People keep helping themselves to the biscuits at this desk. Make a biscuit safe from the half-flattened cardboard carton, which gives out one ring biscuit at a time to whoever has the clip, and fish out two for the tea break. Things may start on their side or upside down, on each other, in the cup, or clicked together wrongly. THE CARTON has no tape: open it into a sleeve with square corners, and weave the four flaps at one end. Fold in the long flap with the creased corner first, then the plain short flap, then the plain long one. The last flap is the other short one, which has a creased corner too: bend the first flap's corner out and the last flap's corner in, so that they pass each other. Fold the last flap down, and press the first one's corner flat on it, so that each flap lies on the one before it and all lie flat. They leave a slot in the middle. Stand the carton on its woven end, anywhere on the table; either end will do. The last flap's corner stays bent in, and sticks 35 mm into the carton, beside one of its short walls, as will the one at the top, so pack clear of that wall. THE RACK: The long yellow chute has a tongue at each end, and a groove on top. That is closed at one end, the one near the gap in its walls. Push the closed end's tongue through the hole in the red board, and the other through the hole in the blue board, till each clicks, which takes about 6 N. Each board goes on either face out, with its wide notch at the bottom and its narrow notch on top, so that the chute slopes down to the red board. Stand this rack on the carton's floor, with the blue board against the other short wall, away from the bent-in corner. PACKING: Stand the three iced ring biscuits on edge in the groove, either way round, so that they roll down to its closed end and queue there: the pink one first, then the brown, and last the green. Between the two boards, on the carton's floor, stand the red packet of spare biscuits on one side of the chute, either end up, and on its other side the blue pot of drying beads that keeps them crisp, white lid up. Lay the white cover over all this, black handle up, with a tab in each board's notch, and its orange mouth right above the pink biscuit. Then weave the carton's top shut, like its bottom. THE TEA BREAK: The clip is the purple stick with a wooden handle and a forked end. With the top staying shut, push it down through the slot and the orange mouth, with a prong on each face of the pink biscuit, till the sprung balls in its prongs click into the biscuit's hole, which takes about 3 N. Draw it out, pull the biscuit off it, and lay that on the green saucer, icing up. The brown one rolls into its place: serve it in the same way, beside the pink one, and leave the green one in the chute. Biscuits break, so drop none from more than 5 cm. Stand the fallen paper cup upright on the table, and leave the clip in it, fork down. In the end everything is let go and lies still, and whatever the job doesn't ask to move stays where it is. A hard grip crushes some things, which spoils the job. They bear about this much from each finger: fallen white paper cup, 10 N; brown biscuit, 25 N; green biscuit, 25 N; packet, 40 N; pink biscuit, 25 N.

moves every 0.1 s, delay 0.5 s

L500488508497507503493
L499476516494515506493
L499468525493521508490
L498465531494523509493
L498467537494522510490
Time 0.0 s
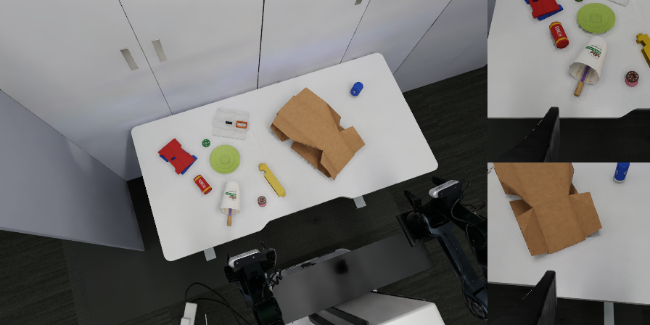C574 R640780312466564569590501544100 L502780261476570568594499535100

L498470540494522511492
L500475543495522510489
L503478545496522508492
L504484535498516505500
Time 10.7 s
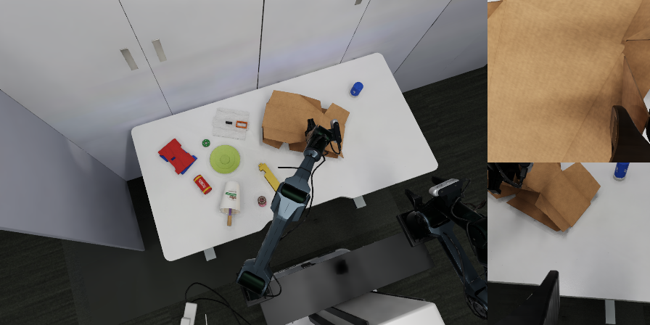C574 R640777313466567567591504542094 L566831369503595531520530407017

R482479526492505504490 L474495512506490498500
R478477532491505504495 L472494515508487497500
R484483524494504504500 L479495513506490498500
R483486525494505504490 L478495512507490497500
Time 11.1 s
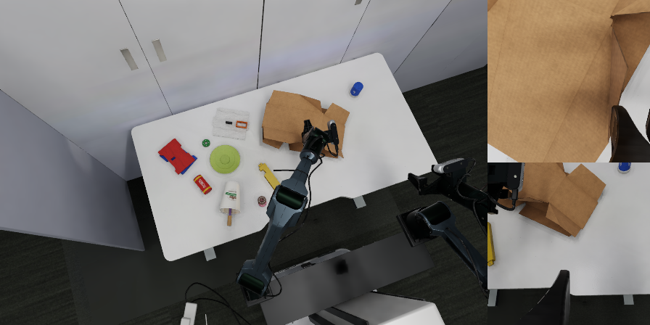C574 R635764320466573559593515534083 L560824365503595532521530407017

R480487529493505504490 L476494512508489497500
R476486536492506504495 L472492514509487496500
R481489527495504503500 L479494512507491497500
R480492527495504503490 L478493511507491496500
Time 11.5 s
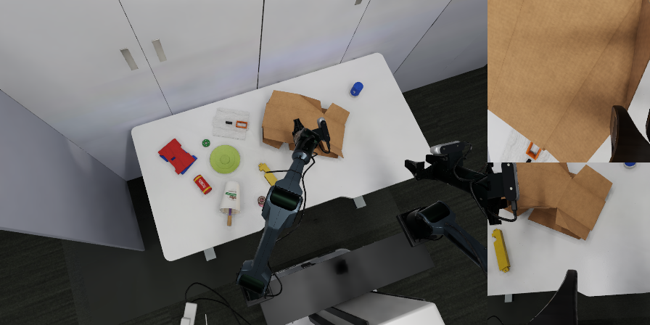C574 R629757328466578552594523527073 L551823368501592538532536412017

R477494530494505503490 L476492511508490495500
R473495536493506503495 L472490512509488494500
R480497526495504503500 L479493510507491496500
R480500527496504503490 L479492508507491495500
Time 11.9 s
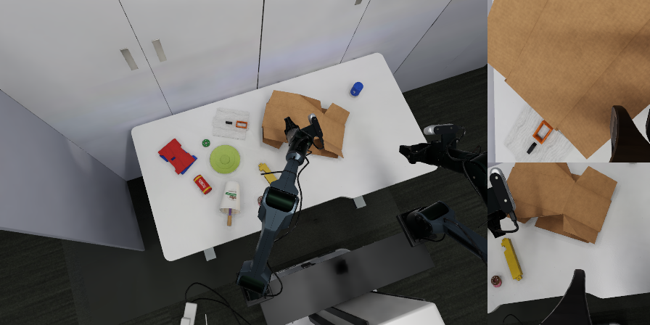C574 R623754337467582547594527519064 L544821372499589546543542420017

R478502530495504502490 L478492507507491494500
R473503536494505503494 L475490508509489492500
R479502526495504503500 L481492507507492494500
R479506525495504503490 L480492505507492493500
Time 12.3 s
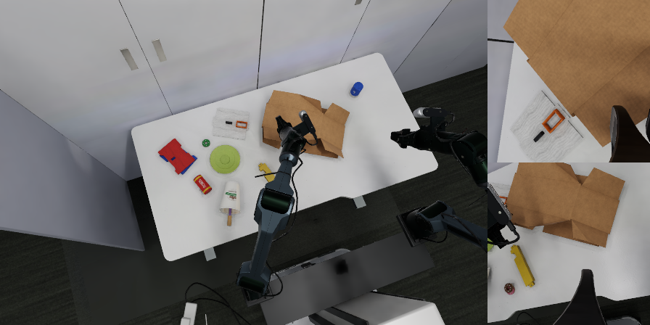C574 R617753345468585542595530512055 L538818374498586552552545428017

R476508528495504502490 L479491503507492492500
R472511533494505502495 L477489503509491490500
R479509524496504502500 L483491504507493493500
R480511523496504502489 L484492502506493492500
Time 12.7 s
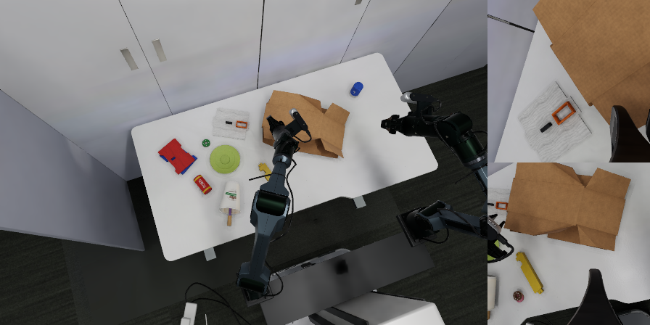C574 R610755355469587537595531505045 L532816375497581558562547437017

R477513525495504502489 L483491499506493490500
R473517530494505502494 L481490497507492488500
R480514521496504502500 L485492499506494491500
R481516519496504502500 L487493497505495490500
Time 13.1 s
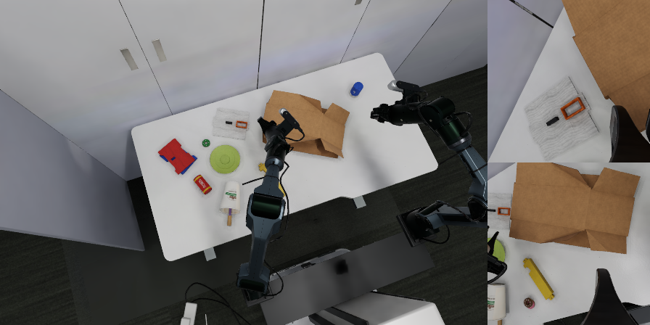C574 R603760364470590532594533497036 L524812376498576565572546449017

R478518522495504502500 L488493494505495488500
R474522526495505502500 L487492492506495486500
R481517519496504501500 L490493496504495489500
R481520517496504501500 L491494494503495488500
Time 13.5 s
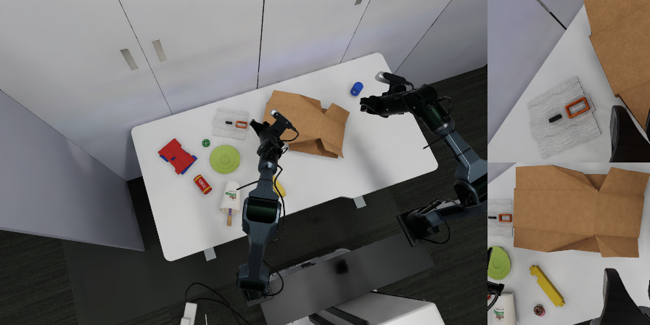C574 R596766372471592528594533490025 L520810375500572570581541457017

R480522519496504501500 L492494490503495486500
R477527522495505501500 L492493487503495483500
R482520516496504501500 L494495491502497488500
R483522514496504501500 L495496491501498488500
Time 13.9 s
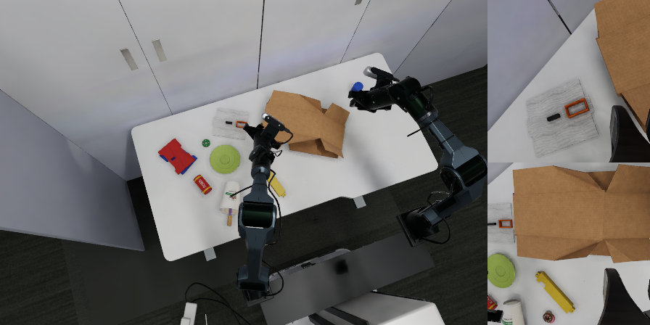C574 R590773378472593523593532483025 L516808372505568573586534462017

R481525515496504501500 L497497488501498487500
R478531517495505501500 L498497485501497484500
R484523512496504501500 L498498489501498488500
R485525511497504501500 L499501492500498488500
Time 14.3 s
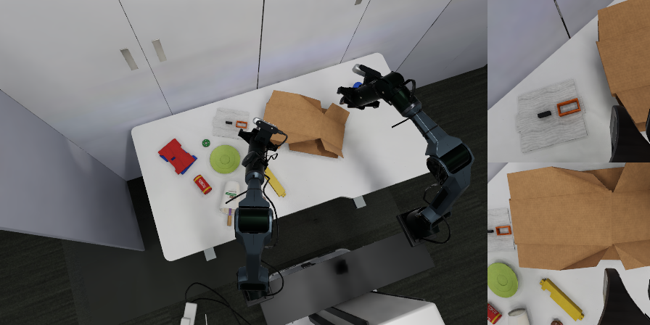C574 R585780383474594520592531477025 L515806369510565576592523468017

R483527512497504501500 L501504493499498487500
R480533514496505501500 L503507492498499485500
R485525509497503501500 L502505495499499489500
R490527506498502501475 L502510498498499488500
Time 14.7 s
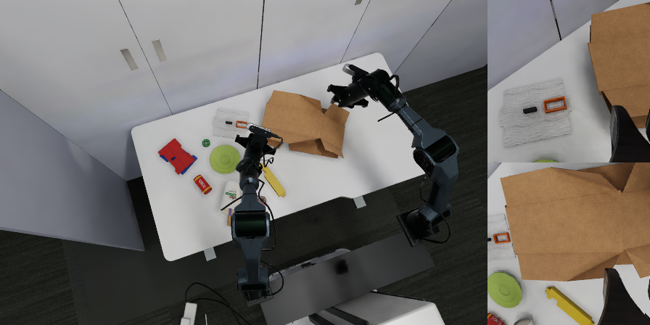C574 R580790388475596516591529471025 L514805365518562577595510470017

R492531505499501501475 L502516500497499486500
R492538505499502501489 L504521500496498483500
R494531502 L502517500497499488500
R496518500 L503524505497498485500
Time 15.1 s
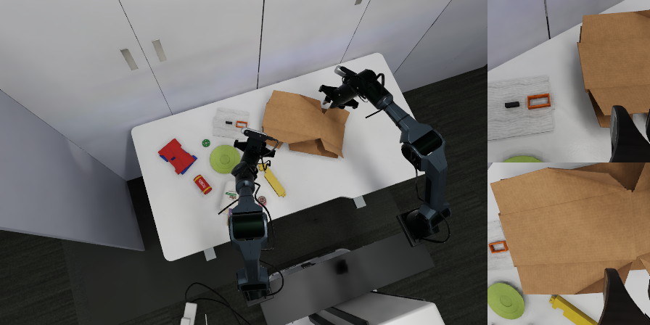C574 R575801391477597511590526464025 L515805362526559577596495472017

R497505500 L503532510497498481500
R497500500 L503540513497497476500
R497500500 L501540515497495475500
R497500500 L498538514498493474500
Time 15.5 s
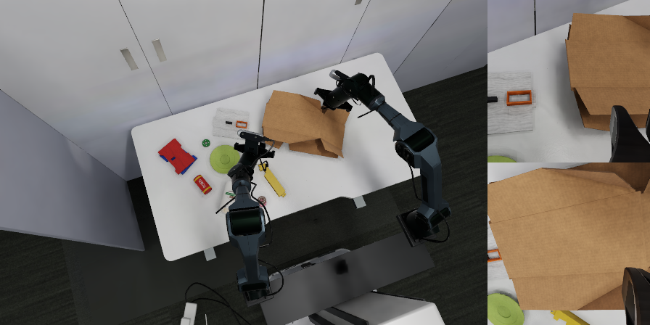C574 R574812392477597511589526463000 L516809362533557576594480473017

R498500500 L496537512499492474500
L495524509500494482500
L493521507500494484500
L492520507501494485500
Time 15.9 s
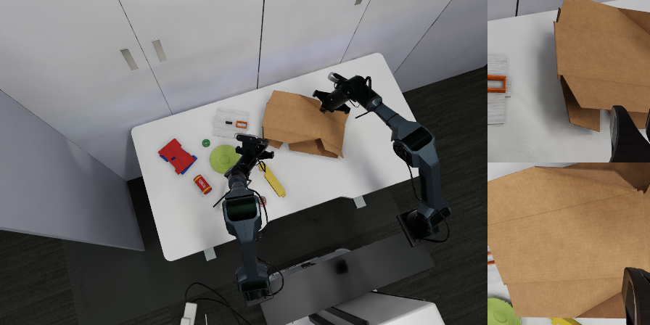C574 R574813393477597510589526462000 L519820363543553573589462475017

L492522506501494485500
L493516504501495490500
L492513503501495491500
L491511503501495492500
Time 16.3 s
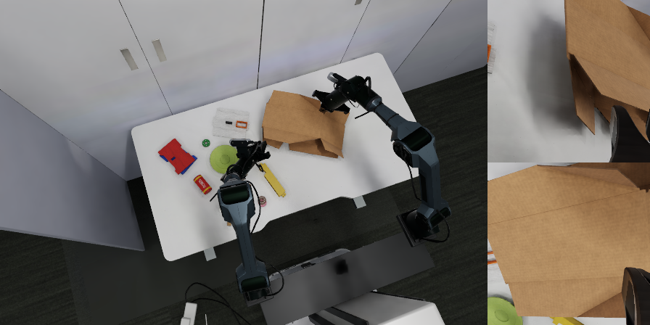C574 R573813392476596511589526462000 L519832365551543575577439482017

L492511503501495492500
L492511502501496493500
L492510503501496494500
L492509503501496494500
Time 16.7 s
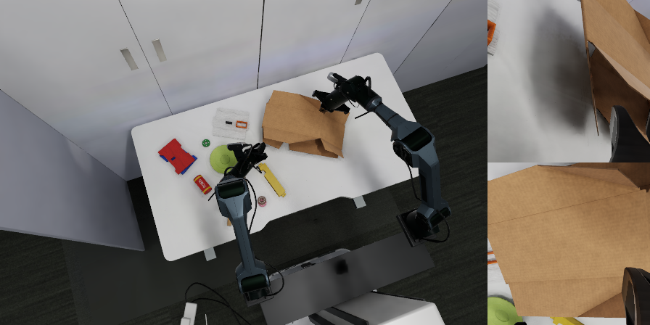C574 R573813392476596511589526462000 L518838366553536577569429486017

L492509502501496494500
L492509502501496494500
L492506502501496496500
L493504503501497498500
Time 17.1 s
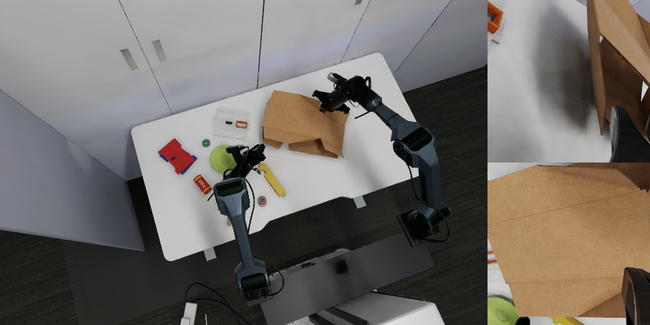C574 R573813392476596511589526462000 L518841365554533578565425487017

L494502503
L494502503
L494502503
L494502503
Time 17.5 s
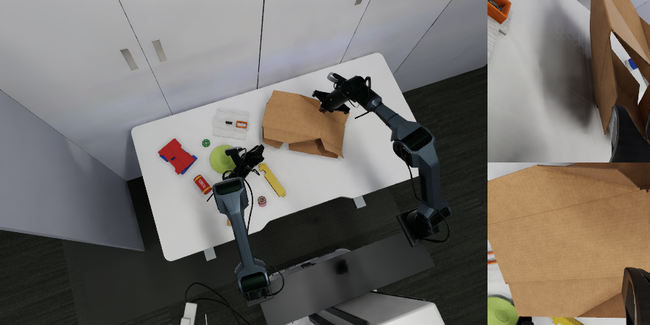C574 R573813392476596511589526462000 L517844365554530579560421489017

L495502502
L497501501
hold
hold
hold
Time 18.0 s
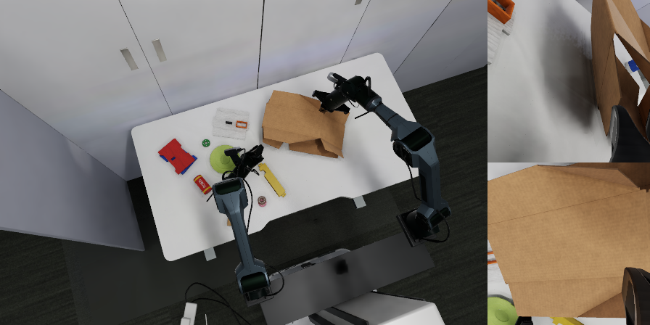C574 R573813392476596511589526462000 L517844366553529580560420489017

L509502509
L518504518499501501500
L520506520
L520508517497502500500
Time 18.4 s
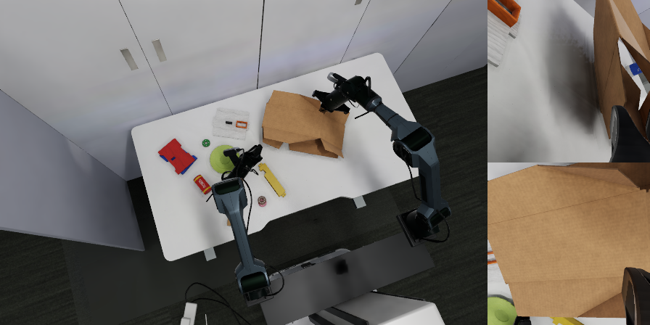C574 R573813392476596511589526462000 L516844366552528580559420490017

L515509514497501500500
L512510513
L508508508497500500483
L505506503497500500483
L503504500498500500495
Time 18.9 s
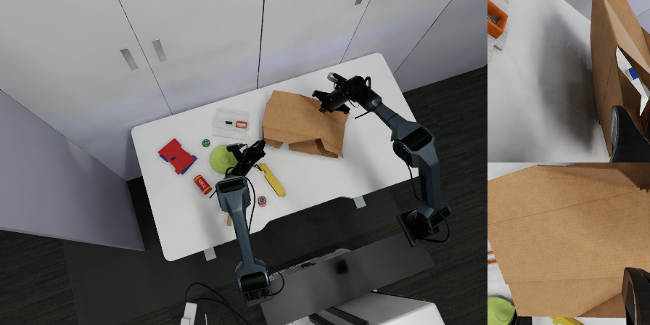C574 R573813392476596511589526462000 L520844372553527581560421488017

L502504499
L502504499
L502504499
L507499498500499509498
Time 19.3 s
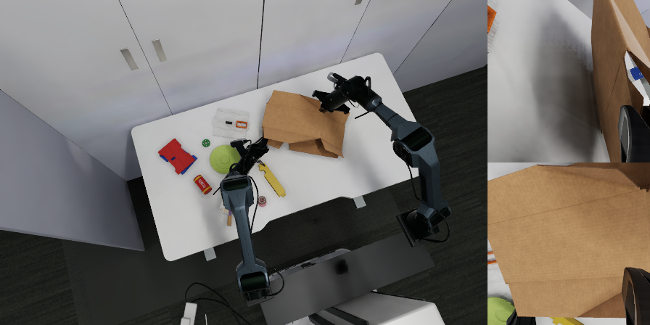C574 R573813392476596511589526462000 L523846376553527580559420488004

L512493498501499516498
L516489496503499523498
L517488495505500527498
L517489494505501528498
L516490494505501528498
L516492493504500528498
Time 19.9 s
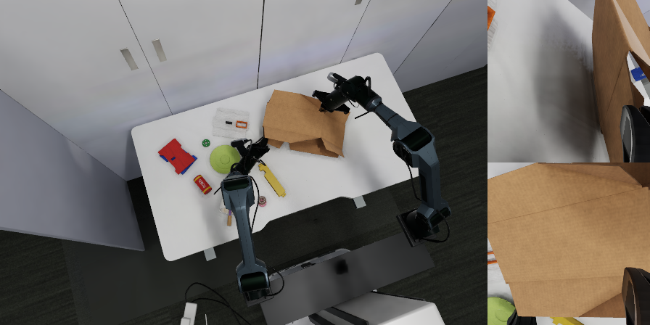C574 R573813392476596511589526462000 L524845376551530581562423489002

L517493493504500528498
L517496492504500528498
L517497492504500527498
L515499491503500526498
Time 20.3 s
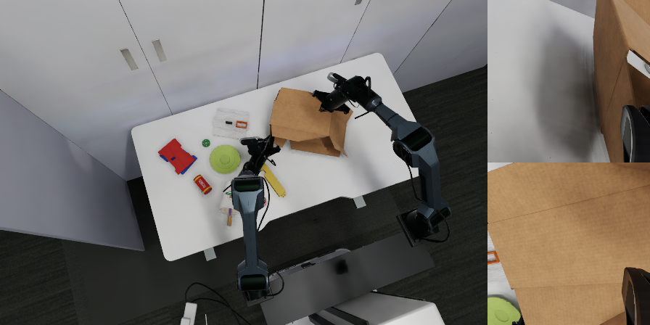C574 R573813392476596511589526462000 L531840375541537583580442486002

L513501491502500523498
L510503492501501520498
L504504493500501514498
L502505494499501512498
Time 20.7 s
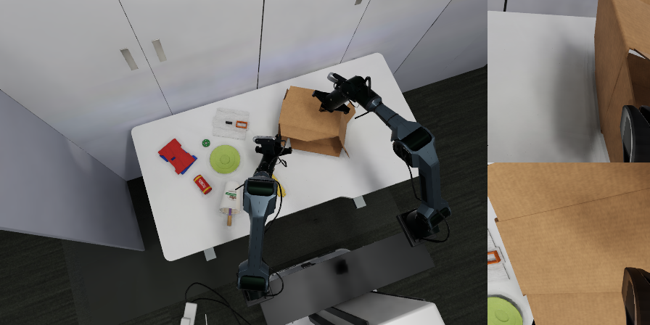C574 R573813392476596511589526462000 L538836374530542586593467484002

L502506493499500512498
L503506493499501513498
L504506493499501513498
L504506494499501513498
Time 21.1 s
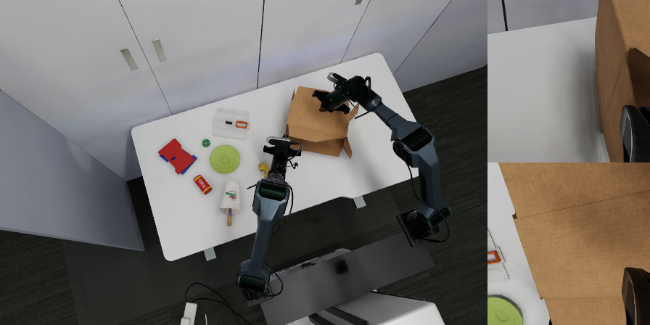C574 R573813392476596511589526462000 L542835373522543587597484483002

L502506494499501511498
L499506495498501508514
L497506496498501505514
L497506497498501503510
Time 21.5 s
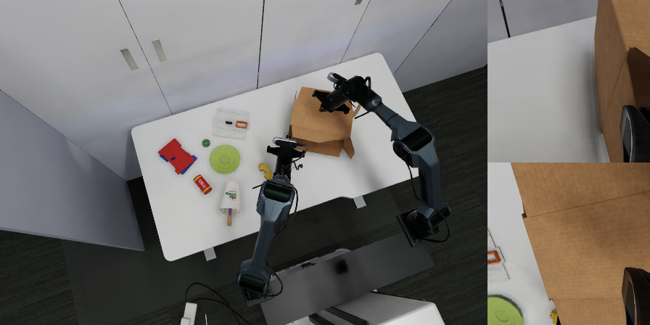C574 R573813392476596511589526462000 L545835373518544588598494483002

L497503498
L497502498
L498502498
L498501499
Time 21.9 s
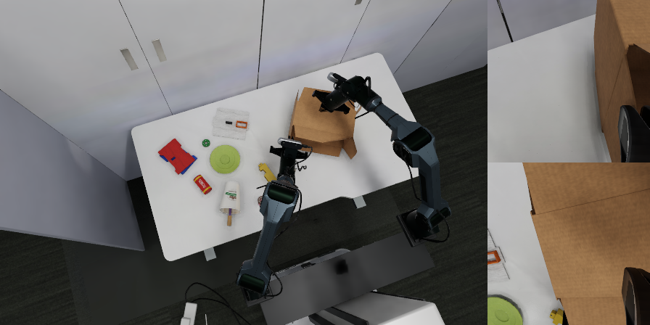C574 R573813392476596511589526462000 L546835372514545588598503483010

hold
hold
hold
hold
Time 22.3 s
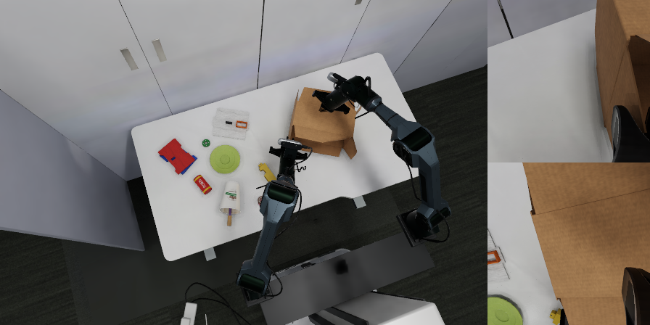C574 R573813392476596511589526462000 L546836371514546588598504482015

hold
hold
R506513502 L500494491
R512527504500502500500 L499489481
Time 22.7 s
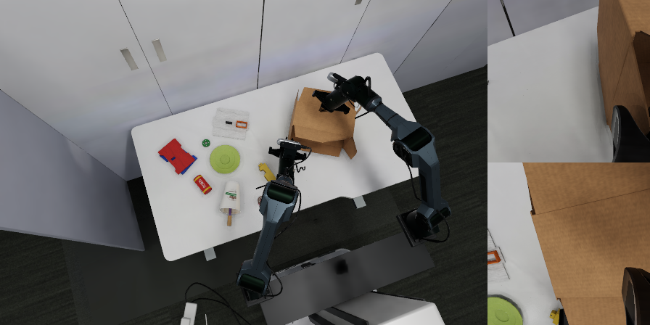C574 R573813392476596511589526462000 L545837371514546588598504482015

R515534505 L499484478
R513534504500502500500 L512474482505498495496
R510529503 L523467485508496491500
R506522502500501500500 L525468489508495489500
R505516500499500499500 L525467488508495488488
R505513499 L524466486508494487488
R506511498498500498500 L524466485508494487500
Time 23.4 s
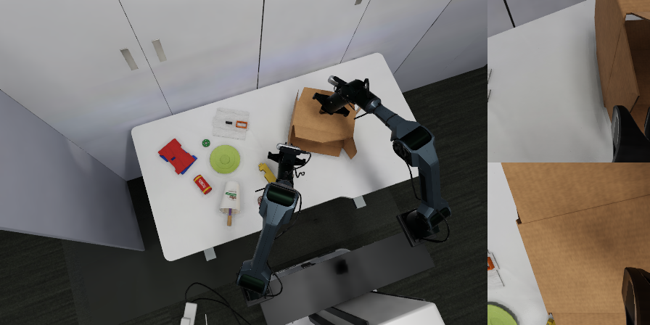C574 R576821393476596511588526461000 L545835364514548586598505481014

R506512497 L524465484509493486500
R507513496498500498500 L524465482509493485500
R507513496498500498500 L519469485507494487500
R507513496498500498500 L517476498506495488500
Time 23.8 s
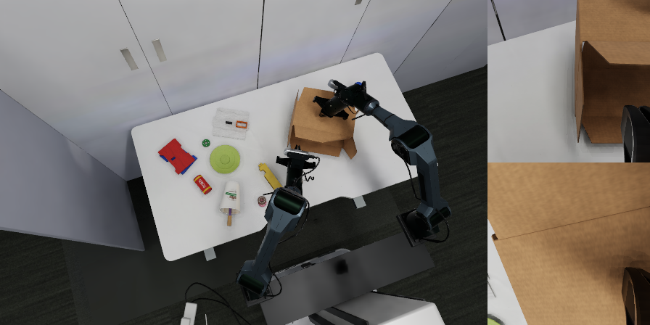C574 R576827393476596511588526460000 L554826359516540590599495485000

R507513496498500498500 L515482511505495490500
R507513496498499498500 L511488521504496492500
R507512496497500498500 L508495523503497495500
R507512496497499498500 L504502520501498498500
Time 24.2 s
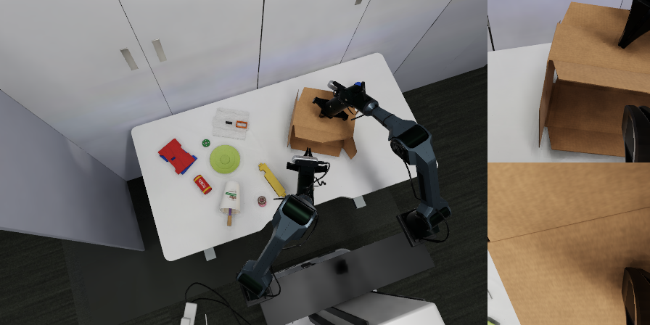C574 R576828393476597510588526460000 L562818354516532593598485489000

R507511496497500498500 L501504517
R507511496498500498500 L501504514
R506510496498500498500 L502502512
R506510497497500498500 L502501511
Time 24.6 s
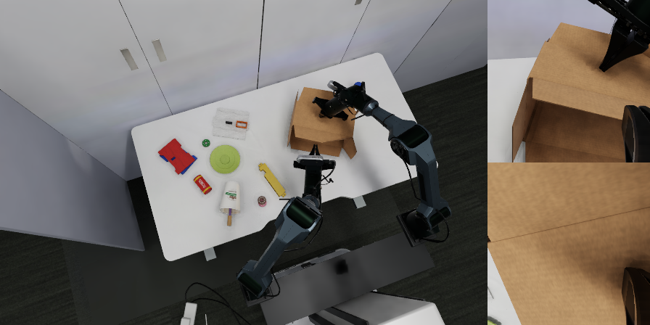C574 R576828393476596511588527460000 L567813358515525596597476491000

R506510496497500497500 L503501511
R506510496497500497500 L503501511
R506510496497500498500 L503501509
R506510496497500498500 L502500506
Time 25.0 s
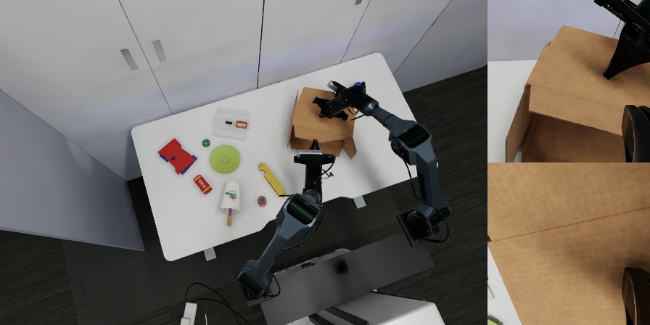C574 R576828393475596511587527460000 L567814362514525596596475493000

R506510496497500497500 L502499504
R506510496497500497500 L503498503
R506510496497500497500 L503498503
R506510496497500498500 L503499502
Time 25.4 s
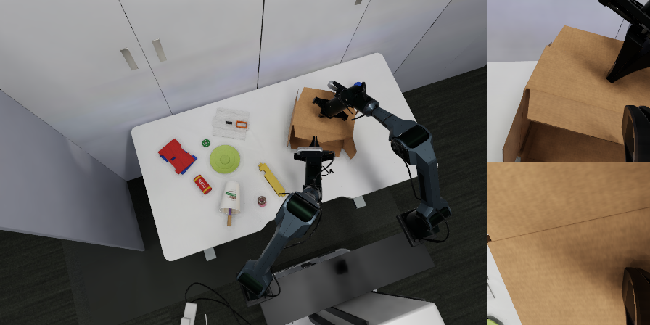C574 R576828393475596511587527460000 L567815365513526596596475493000

R506510496497500498500 L502499502
R506510496497500497500 L502499501
R506510497497500497500
R506510497497500497500
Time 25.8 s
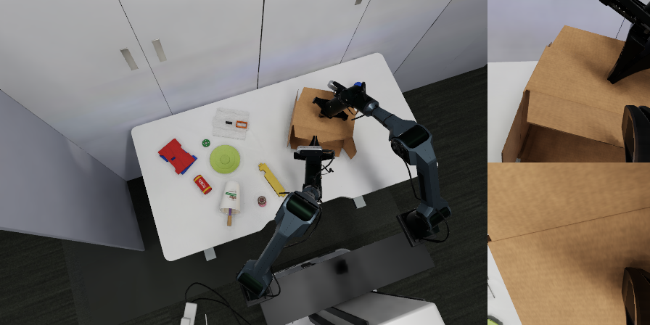C574 R576828393475596511587527460000 L567815365513526596597475493000

R506510496497500497500
R506510497497500498500
R506510497497500498500
R506510496497500497500
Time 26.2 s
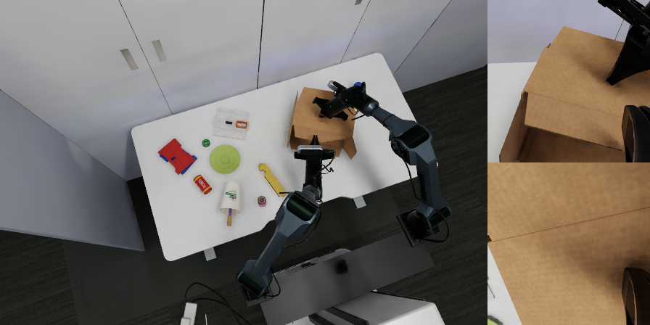C574 R576828393475596511587527460000 L567815366514525596596475493000

R506510496497500497500 L501503505
R506510496497500497500 L502506511
R506510496497500497500 L503507515
R506510496497500497500 L501506517
R506510497497500497500 L500514510
R506510496497500497500 L498522502
R506510496497500498500 L497529497
R506510497497500498500 L496528497
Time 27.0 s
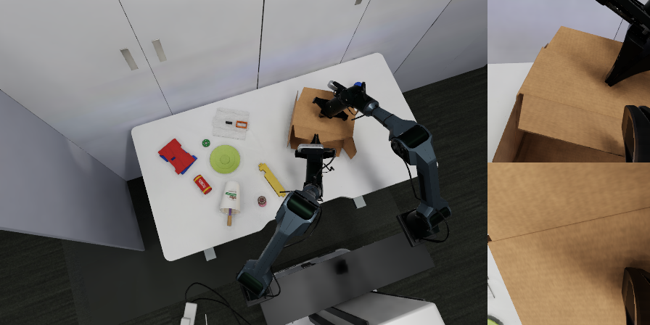C574 R576828393475596511587527460000 L569817369514525596596475493000

R506510497497500497500 L497527503
R506510496497500497500 L497527508
R506510496497500497500 L498526514
R506510497497500497500 L499525518
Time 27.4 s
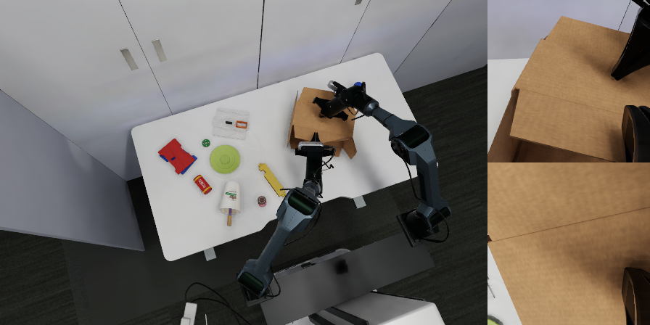C574 R576828393475596511587527460000 L569822370514526595597476492000

R506510496497500497500 L500524521
R506510496497500497500 L501524522
R506510497497500498500 L500519514
R506510496497500497500 L498512507
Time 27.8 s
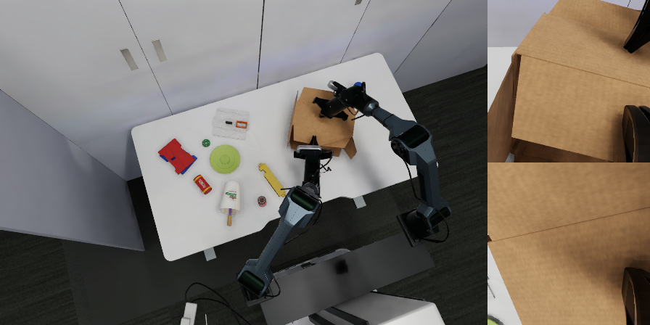C574 R576828393475596511587527460000 L569831371514525596597476492000

R506510495497500497500 L488505491
R505509496497500498500 L480502479499498500500
R505509497498500498500 L474501469
R505509496498500498500 L471496469500497498500
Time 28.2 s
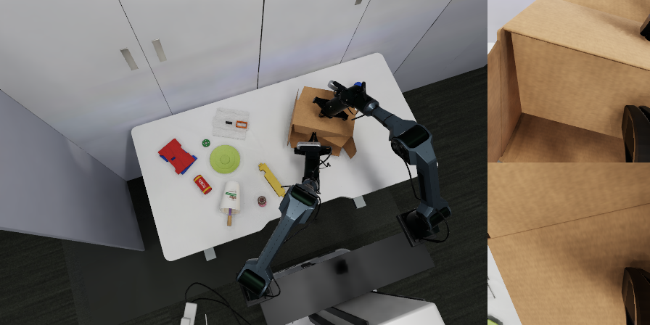C574 R576828393475596511587528460000 L571838378514524596596475492000

R505510496497500498500 L469491470500498498500
R506510495497500497500 L472489476500498498500
R505510495497500497500 L466489490499497498500
R505509496497500498500 L461490502498496498500
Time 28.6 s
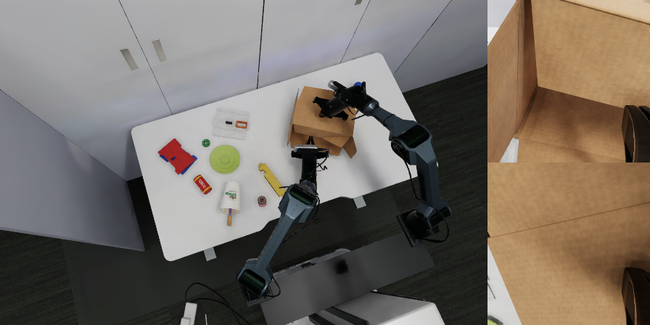C574 R576828393475596511587528460000 L566843372513529595597477494000

R505509496497500498500 L457491508498496499500
R505509496498500498500 L456494514497496499500
R505509496498500498500 L458497517495496499500
R505509496498500498500 L468498515495497499500
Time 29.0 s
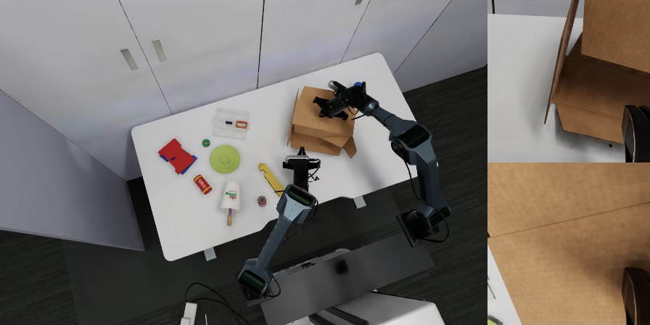C574 R576828393475596511587528460000 L558843363512532594597477496000

R505510496497500497500 L483496520497498499500
R506510496497500497500 L497493525
R505509495497500497500 L514493518
R505509496498500498500 L525497507
